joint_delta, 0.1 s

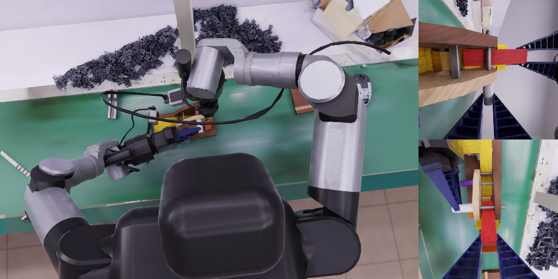R joints -105 -38 97 -87 -101 65 -112, 388 -38 182, 0 8 -100, 100 6 0, 24. L joints -48 43 -100 -66 41 -59 -13, 325 -3 122, 28 -96 -1, 2 -1 100, 16. Camera 82 -11 1159, 20 -2 -98, -11 -99 0

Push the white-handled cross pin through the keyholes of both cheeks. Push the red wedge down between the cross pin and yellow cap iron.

R500499500499500498499513 L502496500508500493498513
